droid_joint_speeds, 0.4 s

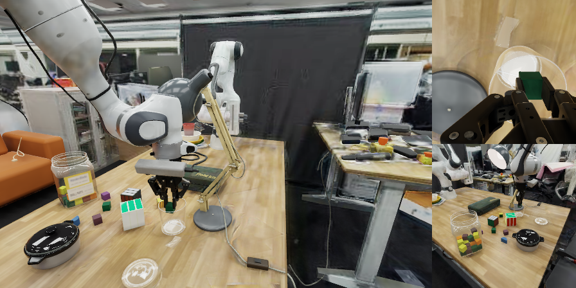R joints 6 35 -11 -115 13 147 -36, 595 -58 100, -2 1 -100, -34 94 2, 25. Camera 144 -467 493, 84 46 -30, 48 -88 2

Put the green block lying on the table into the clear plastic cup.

[-0.03, 0.07, 0.03, 0.02, 0.03, 0.06, -0.02, 1.00]
